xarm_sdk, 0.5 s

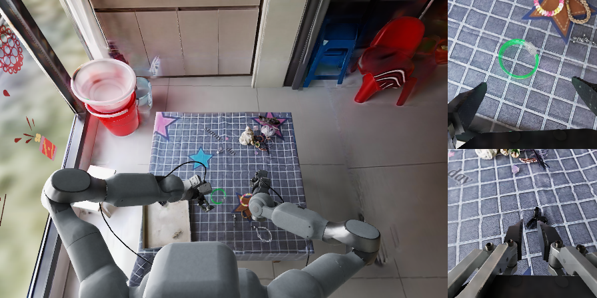R 552 -249 63, 69 -14 -71, -21 -98 0, 21. L 440 -7 70, 18 -44 -88, -93 -38 0, 99. Camera 4 -39 1291, 50 -3 -87, -1 -100 2
right.set_servo_cartesian([552.3, -249.4, 62.9, -179.6, -44.8, -12.2])
right.set_gripper_position(178)
left.set_servo_cartesian([440.5, -6.7, 70.2, 179.8, -28.0, -67.7])
left.set_gripper_position(842)

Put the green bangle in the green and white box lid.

right.set_servo_cartesian([552.5, -249.4, 62.9, -179.7, -44.8, -12.2])
right.set_gripper_position(168)
left.set_servo_cartesian([459.5, -30.2, 62.0, 179.8, -29.5, -70.7])
left.set_gripper_position(850)
